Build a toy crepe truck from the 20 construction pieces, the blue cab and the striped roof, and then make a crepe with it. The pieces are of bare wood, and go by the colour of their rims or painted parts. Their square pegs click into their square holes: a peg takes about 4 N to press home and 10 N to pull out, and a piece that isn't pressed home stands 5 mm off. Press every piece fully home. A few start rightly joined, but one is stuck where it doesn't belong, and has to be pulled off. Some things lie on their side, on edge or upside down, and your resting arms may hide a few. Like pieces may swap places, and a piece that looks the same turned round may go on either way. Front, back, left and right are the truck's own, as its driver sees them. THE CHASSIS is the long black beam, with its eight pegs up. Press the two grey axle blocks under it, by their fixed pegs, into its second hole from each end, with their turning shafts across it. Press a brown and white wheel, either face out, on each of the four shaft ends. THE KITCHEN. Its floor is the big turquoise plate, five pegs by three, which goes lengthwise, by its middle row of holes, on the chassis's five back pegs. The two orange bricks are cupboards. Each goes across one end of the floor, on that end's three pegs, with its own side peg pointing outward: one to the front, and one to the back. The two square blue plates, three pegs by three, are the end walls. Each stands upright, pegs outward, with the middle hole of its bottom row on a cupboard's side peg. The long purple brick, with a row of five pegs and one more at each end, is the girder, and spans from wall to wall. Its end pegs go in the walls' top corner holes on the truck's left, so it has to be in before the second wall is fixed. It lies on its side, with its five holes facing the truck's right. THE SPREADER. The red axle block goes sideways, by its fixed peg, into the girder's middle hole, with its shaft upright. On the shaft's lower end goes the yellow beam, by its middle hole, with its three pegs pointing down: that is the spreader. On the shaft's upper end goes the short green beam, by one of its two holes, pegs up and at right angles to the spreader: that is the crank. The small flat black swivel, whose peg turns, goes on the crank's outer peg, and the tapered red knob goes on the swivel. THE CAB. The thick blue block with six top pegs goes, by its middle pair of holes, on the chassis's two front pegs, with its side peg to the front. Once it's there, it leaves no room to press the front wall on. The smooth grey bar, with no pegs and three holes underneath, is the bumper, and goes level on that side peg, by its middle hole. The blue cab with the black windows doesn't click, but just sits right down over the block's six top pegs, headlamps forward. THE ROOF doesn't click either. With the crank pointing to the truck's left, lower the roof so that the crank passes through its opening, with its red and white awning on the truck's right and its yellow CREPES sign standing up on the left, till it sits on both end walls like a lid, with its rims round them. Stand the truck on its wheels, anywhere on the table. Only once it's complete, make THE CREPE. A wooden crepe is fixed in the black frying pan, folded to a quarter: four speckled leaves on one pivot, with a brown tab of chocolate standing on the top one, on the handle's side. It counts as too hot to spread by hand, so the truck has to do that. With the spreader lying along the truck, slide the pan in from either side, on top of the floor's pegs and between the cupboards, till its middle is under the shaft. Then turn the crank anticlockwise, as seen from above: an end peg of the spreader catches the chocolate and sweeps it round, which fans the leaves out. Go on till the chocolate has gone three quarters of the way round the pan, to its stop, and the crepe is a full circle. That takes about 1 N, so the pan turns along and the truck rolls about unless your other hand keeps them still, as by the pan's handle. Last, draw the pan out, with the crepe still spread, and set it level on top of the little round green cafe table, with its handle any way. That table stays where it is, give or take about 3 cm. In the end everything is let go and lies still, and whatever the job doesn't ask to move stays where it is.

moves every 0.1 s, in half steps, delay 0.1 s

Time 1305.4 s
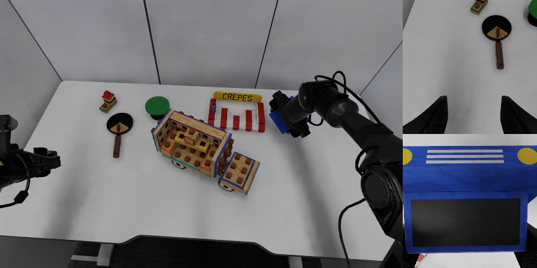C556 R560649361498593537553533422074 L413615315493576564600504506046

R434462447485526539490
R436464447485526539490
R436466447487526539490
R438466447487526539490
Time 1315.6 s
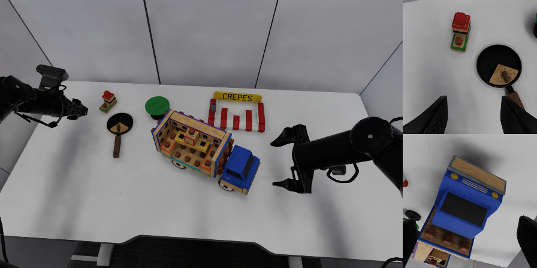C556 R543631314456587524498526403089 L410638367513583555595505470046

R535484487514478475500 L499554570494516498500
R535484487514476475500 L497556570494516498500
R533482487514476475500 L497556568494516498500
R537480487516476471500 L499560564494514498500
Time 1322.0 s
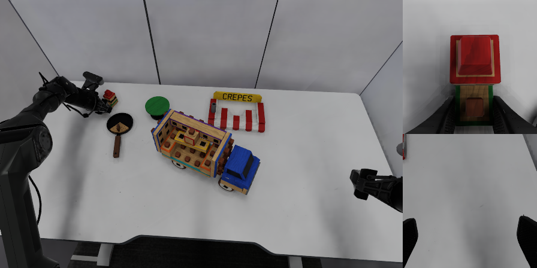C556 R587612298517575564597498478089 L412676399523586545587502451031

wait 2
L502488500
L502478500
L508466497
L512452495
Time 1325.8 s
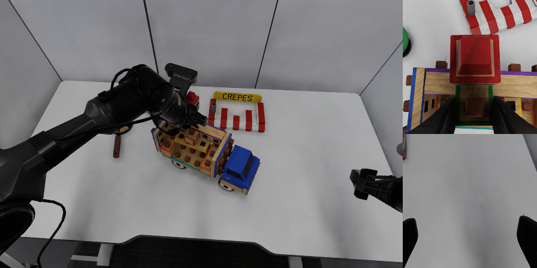C556 R587612298517575564597498478089 L491625346521588543589501455031

L507502489
L509506487
L509508487
L505512492
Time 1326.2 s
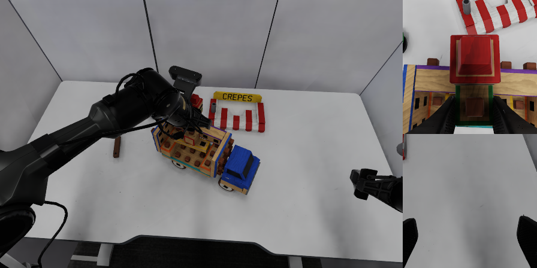C556 R587612298517575564597498478089 L493625344520588543589501455031

L504514494
L504518496
L502514496500496500490
L500508498
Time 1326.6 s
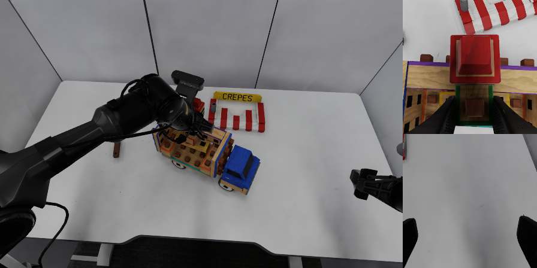C556 R587612298517575564597498478089 L494627343520588543590501455031

L500506500
L498504500
L498504500
L498504500
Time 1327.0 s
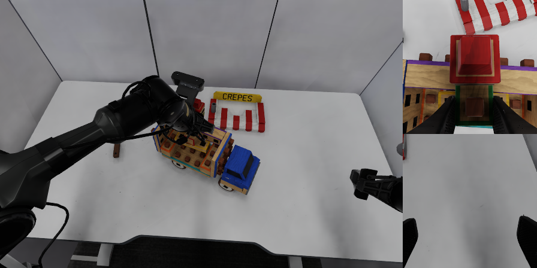C556 R587612298517575564597498478089 L494628343520588543590501457031

hold
hold
hold
L500506496
L499510490
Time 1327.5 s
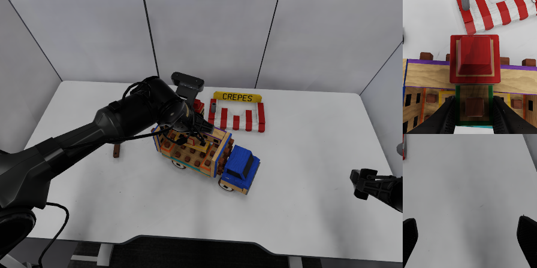C556 R587612298517575564597498478089 L493628343520588543590501457031

L499510490
L500502494
L500494498
L500490500
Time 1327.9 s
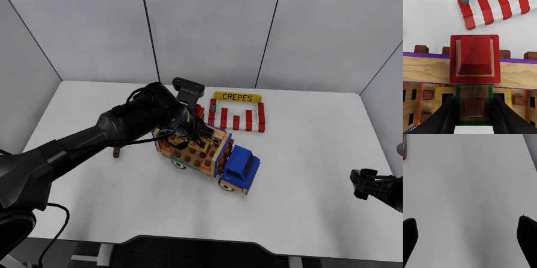C556 R587612298517575564597498478089 L493631341519589542590502457031

L500490500
L500490500
L500490500
L500492500
L500494500
hold
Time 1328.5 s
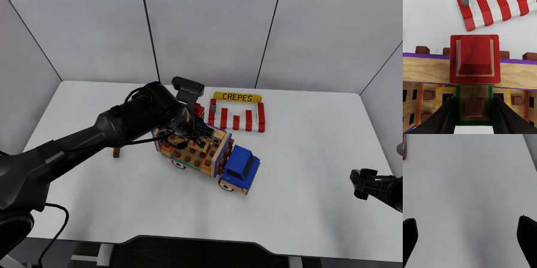C556 R587612298517575564597498478089 L493630341519588543590501457031

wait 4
L500500502
hold
L500502502
L500506502
L500508502
L500508502
L498508502
L498510500
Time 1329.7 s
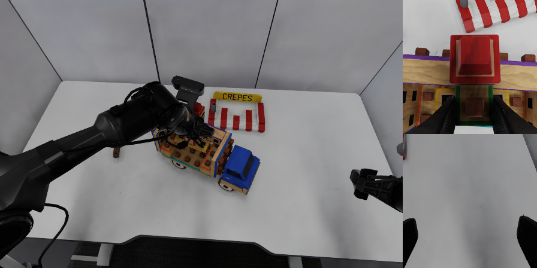C556 R587612298517575564597498478089 L494630342520588544590501457031

L498510500
L496508500
L498506500
L498504500
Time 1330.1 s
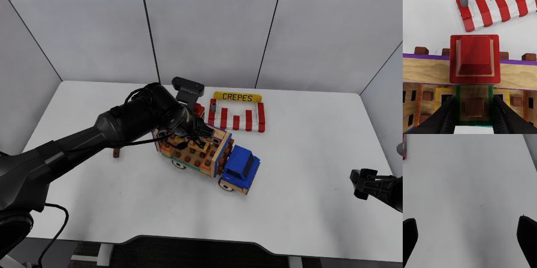C556 R587612298517575564597498478089 L494630342520588543590501457031

L498504500
hold
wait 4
L500502502504502498490
L498504502506504498490
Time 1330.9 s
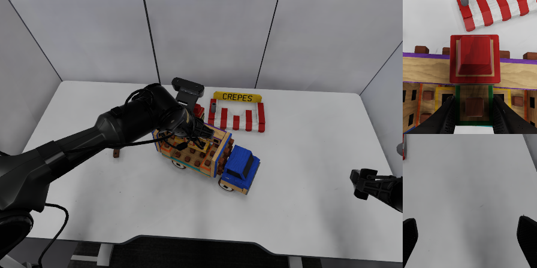C556 R587612298517575564597498478089 L493631341520588543590501457031

L496522496500502500490
L491534491494500504490
L489544485489500509490
L485552481485498511490
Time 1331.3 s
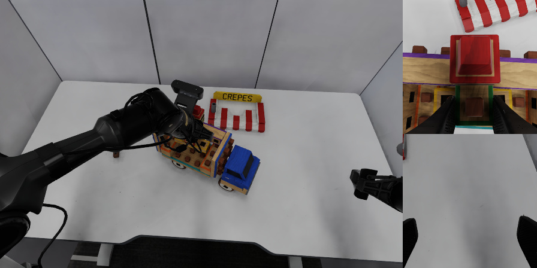C556 R587612298517575564597498478089 L494632342521587545590501456031

L485550481485498511490
L485548481485498511490
L493520492494500504490
L502494502504502500490
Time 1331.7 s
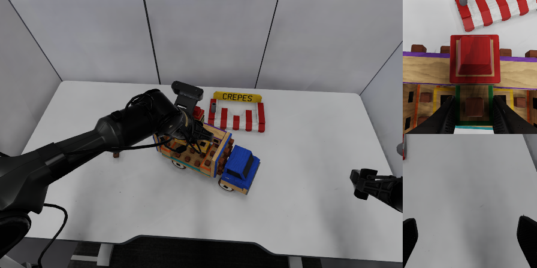C556 R587612298517575564597498478089 L493633342521587544590501456031

L502496502
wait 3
L500500500502500500517
L500500500502500500517
L500500500502500500515
hold
hold
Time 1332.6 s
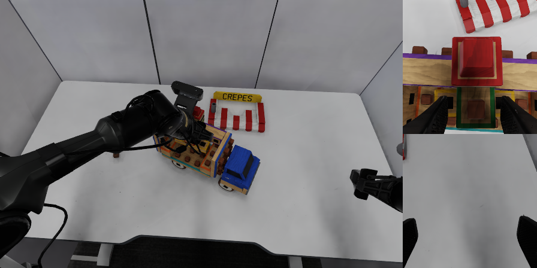C556 R587612298517575564597498478089 L493633342521587545590501456046

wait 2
R497498508500498500500 L498490494
R491496517502494500500 L497480490
R486492527502492500500 L493470484
R481490536504490500500 L491464481
R474492548504488502460 L480456479
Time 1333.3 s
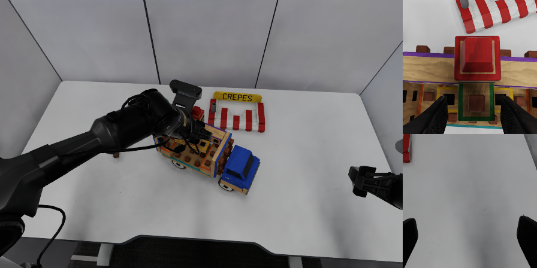C556 R585610300515573566598498481089 L493630341521586546590501456047

R468494555504486502460 L472450480498498500500
R459496563504484502460 L453454489500494498500
R451496568504482502477 L434460499500492498500
R460498555502486502490 L438474503500492498500
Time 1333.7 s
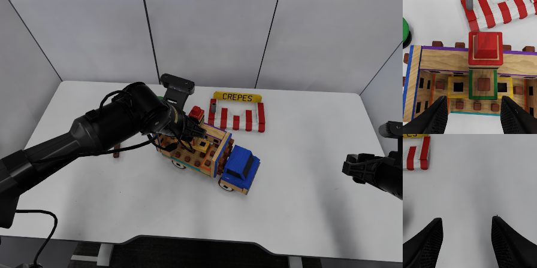C556 R579609309507572569599500490039 L488623339521586547590501457047

R456502555502486502500 L430484503498490500500
R448506560502482502500 L424488502498490500500
R443508564504480502500 L418488500498488500500
R443516568504480502500 L411486497500488500500
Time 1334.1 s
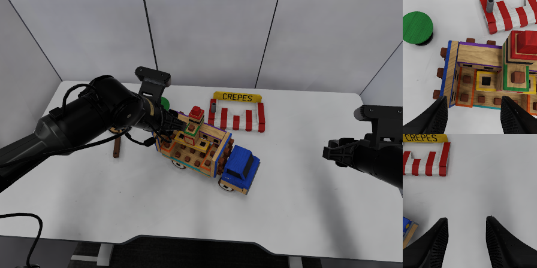C556 R571609318500571570600501499033 L476619340519585549593501463047

R443522568504478502500 L411486493500488500500
R443526568504478504500 L413488490502488500500
R443530568506478504500 L415490486502486498500
R443534568506480504500 L415490484502486498500
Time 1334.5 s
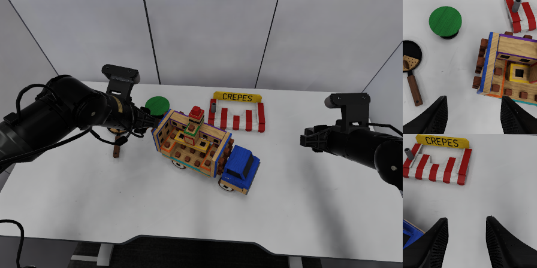C556 R561613329490570570599503511033 L461616339515584552595501470047

R445536566506482504500 L419488484504486498500
R445534566506480502500 L420490480504488498500
R443534566504480502500 L420492474506486498500
R443532564504480502500 L422494472506486498500
